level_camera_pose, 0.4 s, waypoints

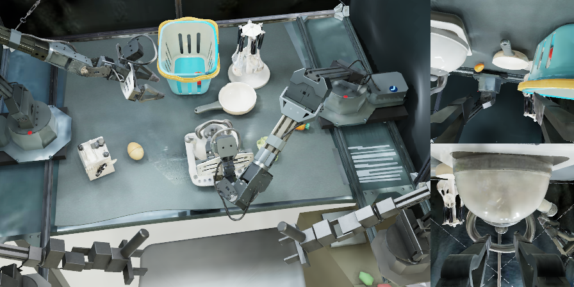R 3 1119 830, -24 13 96, -97 2 -24, 28. L -163 1088 989, 84 53 16, -26 11 96, 63. Camera 1247, 0 81 59, 100 0 0
R501780458476513596403502476028 L459772497584553516474511596063

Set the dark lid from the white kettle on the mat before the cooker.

R501777458476513596403500476028 L459772497584552516474511596063
